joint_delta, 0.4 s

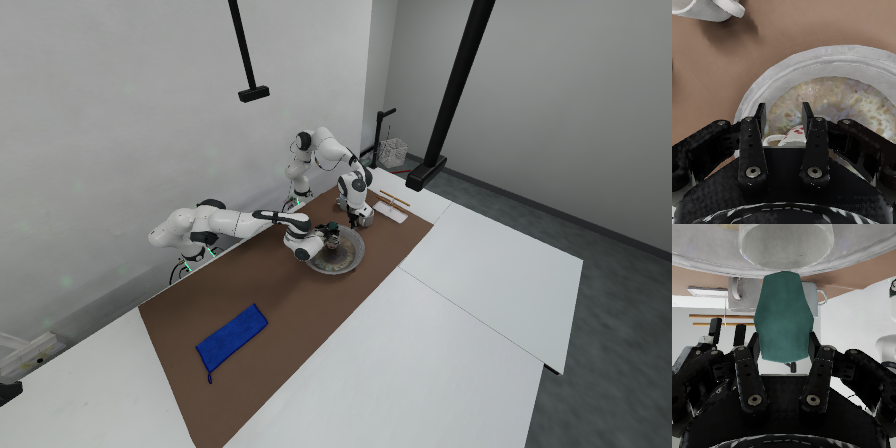R joints 15 50 31 -70 53 123 76, 549 212 180, -31 87 -37, -95 -33 2, 54. L joints 4 21 -27 -91 13 100 -76, 604 314 160, -16 11 -98, 82 -54 -19, 40. Camera 1180 -403 1127, -48 49 -72, 71 70 0

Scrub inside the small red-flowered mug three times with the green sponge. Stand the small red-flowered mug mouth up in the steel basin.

R498519498492501505478460 L500500500500500500500501
